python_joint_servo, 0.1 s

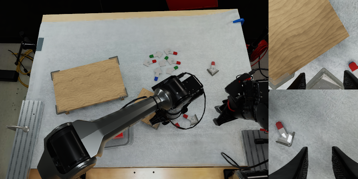R joints 4 58 -34 49 -13 -43, 231 -229 112, 35 23 -91, 57 -82 1, 29. L joints -56 108 -83 66 0 -96, 215 -63 72, 4 -8 -100, 50 -86 8, 44. Camera 18 48 837, 36 2 -93, -1 -100 -2
right.servo_j([0.067, 1.013, -0.599, 0.860, -0.227, -0.751])
right.gripper.move(0.029)
left.servo_j([-0.981, 1.892, -1.456, 1.155, 0.000, -1.673])
left.gripper.move(0.044)

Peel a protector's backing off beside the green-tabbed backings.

right.servo_j([0.230, 0.934, -0.534, 0.759, -0.144, -0.584])
left.servo_j([-0.916, 1.847, -1.450, 1.138, 0.037, -1.614])
left.gripper.move(0.001)
